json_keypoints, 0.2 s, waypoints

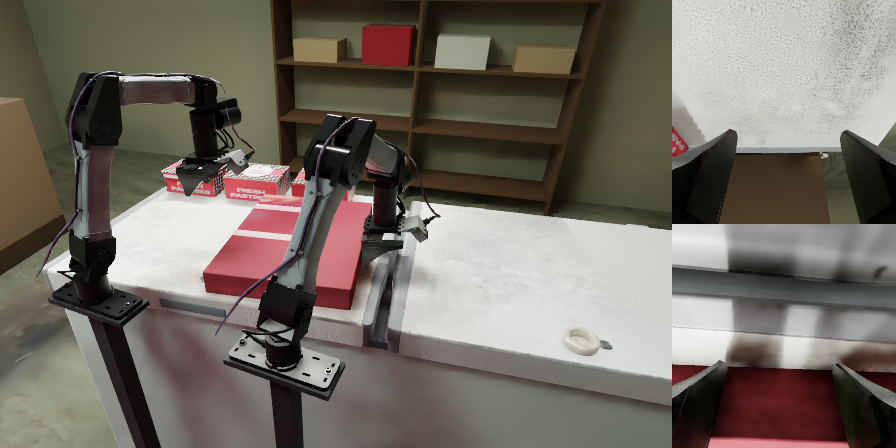R 416 -260 17, 4 -3 -100, -98 -20 -3, 87. L 326 187 162, -1 1 -100, -99 -14 1, 86. Camera -477 -523 603, 81 33 -48, 38 -93 1
{"right": {"points": [411.3, -255.9, 136.5, 468.0, -248.7, 18.2, 363.3, -270.4, 15.0]}, "left": {"points": [326.9, 185.9, 282.3, 273.2, 179.3, 162.8, 378.0, 193.8, 161.7]}}

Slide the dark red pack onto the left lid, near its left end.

{"right": {"points": [390.1, -179.0, 157.5, 437.9, -156.4, 37.2, 332.2, -172.7, 39.7]}, "left": {"points": [327.1, 185.9, 282.3, 272.5, 179.2, 163.0, 378.5, 193.9, 161.6]}}
